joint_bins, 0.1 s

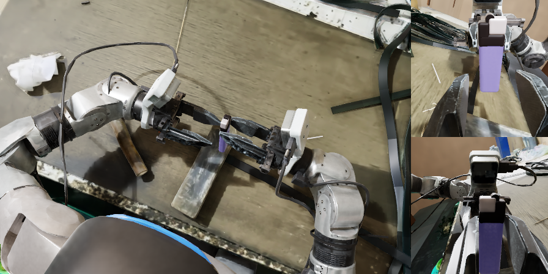R joints -22 -25 7 -14 44 39 62, 239 3 149, 4 100 4, 93 -2 -36, 21. L joints -28 60 -41 -6 -72 1 -58, 229 29 124, 2 -100 6, -93 0 36, 39. Camera 111 -12 675, 19 8 -98, 39 -92 0

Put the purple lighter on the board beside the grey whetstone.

127 123 129 125 126 130 130 0 129 130 129 130 127 127 124 124
